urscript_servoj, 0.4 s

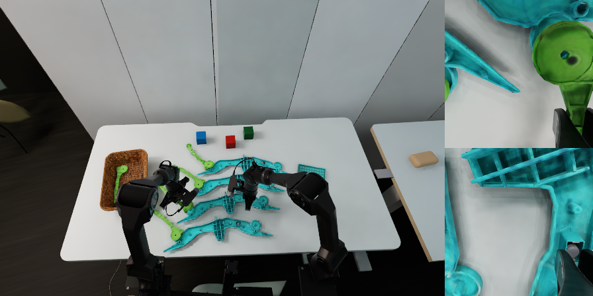R joints 36 120 -70 -4 45 -35, 290 -77 33, 0 0 -100, 97 -24 0, 13. L joints -13 111 -56 2 44 111, 292 238 53, -6 5 -100, -79 60 8, 14. Camera -147 49 1095, 56 -2 -83, -6 -100 -2
servoj([0.6288, 2.0898, -1.2294, -0.0673, 0.7829, -0.6045]) # right
rq_move(221) # right
servoj([-0.2318, 1.9296, -0.9790, 0.0395, 0.7680, 1.9321]) # left
rq_move(219) # left

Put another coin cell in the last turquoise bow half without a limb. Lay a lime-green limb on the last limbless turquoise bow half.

servoj([0.6342, 2.0989, -1.2459, -0.0669, 0.7907, -0.5998]) # right
rq_move(176) # right
servoj([-0.2266, 1.9604, -0.9502, 0.0267, 0.7147, 1.9470]) # left
rq_move(255) # left
